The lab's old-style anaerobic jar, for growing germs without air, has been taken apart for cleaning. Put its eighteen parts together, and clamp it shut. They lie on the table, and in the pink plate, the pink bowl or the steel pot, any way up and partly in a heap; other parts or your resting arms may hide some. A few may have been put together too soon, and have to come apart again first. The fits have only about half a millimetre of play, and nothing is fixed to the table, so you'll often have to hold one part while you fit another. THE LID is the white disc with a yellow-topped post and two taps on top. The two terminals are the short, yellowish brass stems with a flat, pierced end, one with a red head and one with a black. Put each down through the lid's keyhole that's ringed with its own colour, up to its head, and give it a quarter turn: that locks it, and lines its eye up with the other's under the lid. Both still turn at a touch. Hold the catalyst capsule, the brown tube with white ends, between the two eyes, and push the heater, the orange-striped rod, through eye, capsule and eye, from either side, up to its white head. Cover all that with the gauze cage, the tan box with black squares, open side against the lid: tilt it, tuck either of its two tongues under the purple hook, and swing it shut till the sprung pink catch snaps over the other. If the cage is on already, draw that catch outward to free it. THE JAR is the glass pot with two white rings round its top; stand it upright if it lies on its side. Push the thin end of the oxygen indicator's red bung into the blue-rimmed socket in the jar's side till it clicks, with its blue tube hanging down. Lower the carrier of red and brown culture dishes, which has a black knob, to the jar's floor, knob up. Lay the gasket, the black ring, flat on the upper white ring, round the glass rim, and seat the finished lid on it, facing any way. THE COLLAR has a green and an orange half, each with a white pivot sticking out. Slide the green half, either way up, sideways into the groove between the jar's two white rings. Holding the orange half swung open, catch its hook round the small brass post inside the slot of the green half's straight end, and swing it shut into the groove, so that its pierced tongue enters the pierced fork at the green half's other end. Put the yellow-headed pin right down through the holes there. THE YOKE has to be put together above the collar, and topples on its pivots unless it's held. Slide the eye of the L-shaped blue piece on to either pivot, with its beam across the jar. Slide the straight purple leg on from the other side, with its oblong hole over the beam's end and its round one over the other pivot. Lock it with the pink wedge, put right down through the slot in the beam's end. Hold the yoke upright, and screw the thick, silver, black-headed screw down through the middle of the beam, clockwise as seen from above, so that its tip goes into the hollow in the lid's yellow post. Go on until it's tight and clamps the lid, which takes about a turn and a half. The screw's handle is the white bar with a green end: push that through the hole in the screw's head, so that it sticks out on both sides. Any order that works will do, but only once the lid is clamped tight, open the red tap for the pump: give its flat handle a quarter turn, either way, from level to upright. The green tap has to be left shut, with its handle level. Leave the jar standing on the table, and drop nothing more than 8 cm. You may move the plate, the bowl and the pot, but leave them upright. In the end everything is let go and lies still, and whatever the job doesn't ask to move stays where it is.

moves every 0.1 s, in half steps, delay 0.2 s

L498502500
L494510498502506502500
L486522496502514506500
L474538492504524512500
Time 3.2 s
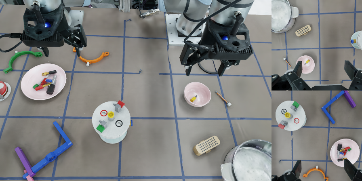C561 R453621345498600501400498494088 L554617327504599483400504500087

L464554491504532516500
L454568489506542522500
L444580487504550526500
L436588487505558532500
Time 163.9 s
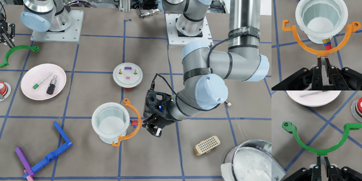C561 R360691415528591469426500433012 L518672310459591505516502599011

L500510500
L500506500
hold
hold
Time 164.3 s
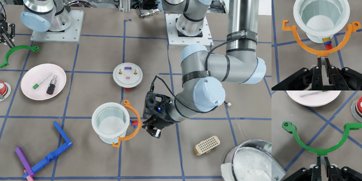C561 R360691415528591469426500433012 L518675311459591505516502599011

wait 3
R500500496
R498496488500496500490
R494490474502492502490
R489482456502488502490
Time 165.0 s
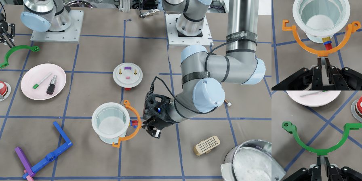C561 R360691414528591469426500433012 L518675311459591505516501599011

R487476434504484502490
R489470410504480502490
R494466384504476504490
R506462358504472504490
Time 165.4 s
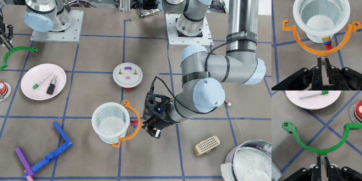C561 R359689410529591471429500430012 L518675311459591505516501599011

R521462330504470504490
R543462305502468504490
R573464283502466504490
R604466266500464504490
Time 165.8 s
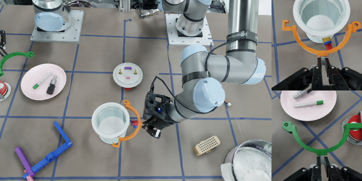C561 R359685394531592476437501422012 L518675311459591505516501599011

R593476316500472502490
R623478312498470502490
R655482309498470500490
R695484299498466500490
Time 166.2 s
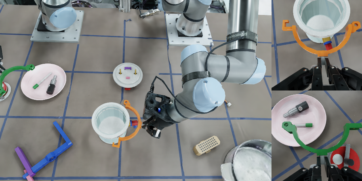C561 R369681369533592481448501414012 L518675311459591505516501599011

R665488341498474498490
R696492345498472498490
R722494354498472496490
R680496389498478498490
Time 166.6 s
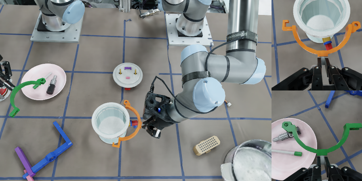C561 R388679347535592485459500409012 L518675311459591505516501599011

R708498395498476496490
R725500406498476496490
R747500416498476496490
R697500437498482496490
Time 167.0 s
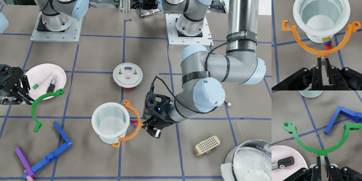C561 R411678332538592488469500405012 L518675311459591505516501599011

R693502451500482496490
R677502465500484496490
R660504473500486496490
R628504482500488498490
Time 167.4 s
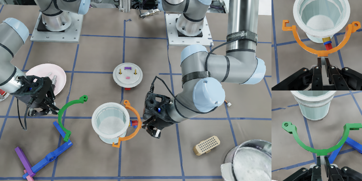C561 R437678324540591491478500403012 L518675311459591505516501599011

R588502489500492498490
R552502493
R528500496
R512500498
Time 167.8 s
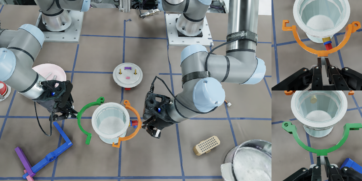C561 R453679321542591493483500402012 L518675311459591505516501599011

R506500498
hold
hold
hold
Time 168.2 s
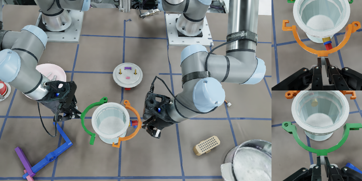C561 R455679321542591493483500401012 L518675311459591505516501599011

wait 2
R500500500 L496500502
R504500500 L490500502
R510500498 L486500502
R514500498 L482500502
R518500498 L486500502
R520500498 L490500500
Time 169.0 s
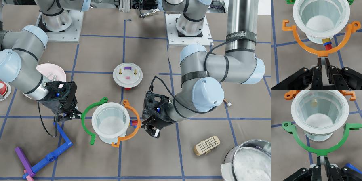C561 R456679321542590493483500401012 L517675311459591505516501599011

R518500498 L494500500
R514498498
R512498498
R510496498
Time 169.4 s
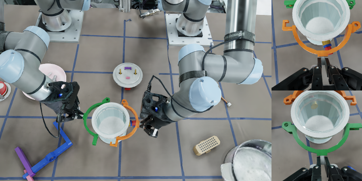C561 R458679321542590493483500401012 L516675311459591505516501599011

R510498500
R510498500
R512500500
R516500498
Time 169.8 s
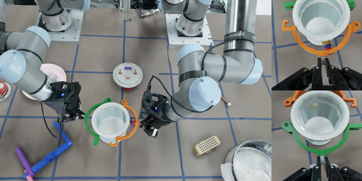C561 R459678320542590493483500401012 L515675311459591505516501599011

R516500498
R516500498
R516500498
R514500498
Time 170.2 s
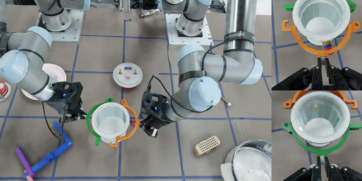C561 R460678320542590493483500401012 L515675311459591505516501599011

R514500498
R512500498
R512500498
R510500498
